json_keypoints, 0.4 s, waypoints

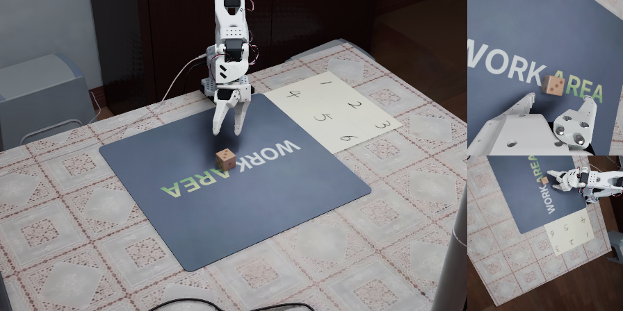R 190 -119 67, 40 -25 -88, 24 -90 37, 58. Camera 1093 -691 855, -66 42 -62, 54 84 0
{"arm": {"points": [141.7, -88.3, 172.5, 180.4, -83.5, 52.5, 198.9, -153.9, 81.1]}}

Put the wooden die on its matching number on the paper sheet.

{"arm": {"points": [158.6, -104.6, 164.3, 203.5, -95.3, 46.7, 199.8, -171.1, 65.3]}}
